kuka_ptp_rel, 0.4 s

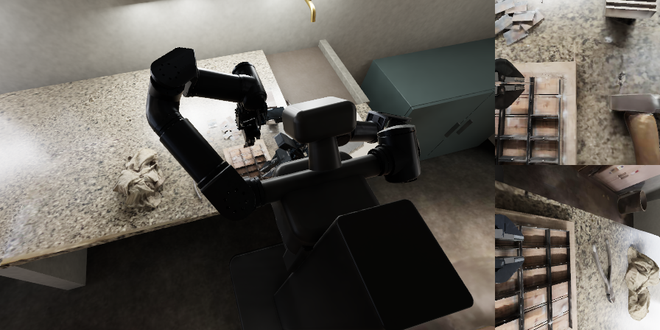R joints -37 -43 59 -149 -59 64 4, 197 62 34, -3 78 -63, 100 2 -2, 19. L joints -121 28 -114 -125 106 69 4, 326 96 66, 11 0 -99, -99 -2 -11, 4. Camera -270 266 904, 51 -14 -85, -26 -96 0

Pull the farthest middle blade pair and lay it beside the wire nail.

R: GRIP(18.3)
L: PTP_REL {A1 1.56, A2 -6.20, A3 -2.75, A4 6.15, A5 -2.37, A6 -3.28, A7 14.47}
L: GRIP(0.0)
